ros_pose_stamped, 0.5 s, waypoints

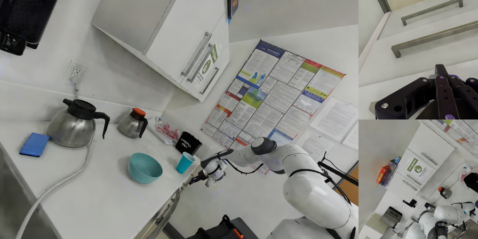R 598 -370 -139, 32 5 -94, -13 99 0, 0. Camera 54 670 431, 71 -69 -15, -53 -66 53
pose: {position: {x: 0.5982, y: -0.3696, z: -0.1393}, orientation: {x: -0.064, y: 0.984, z: 0.012, w: 0.166}}
gripper: {position: 0.0001}

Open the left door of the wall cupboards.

pose: {position: {x: 0.5402, y: -0.3638, z: -0.1212}, orientation: {x: -0.067, y: 0.984, z: 0.010, w: 0.166}}
gripper: {position: 0.0004}
